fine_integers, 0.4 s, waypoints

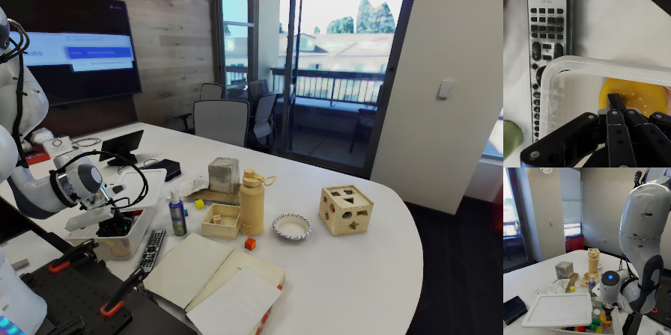R 339 163 46, 11 -29 -95, -57 76 -30, 0. Camera -8 -532 643, 78 45 -44, 49 -87 -1
33863,16318,4597,-9513,29349,-4990,44

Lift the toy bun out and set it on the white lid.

33082,17556,3889,-9450,29372,-4997,19
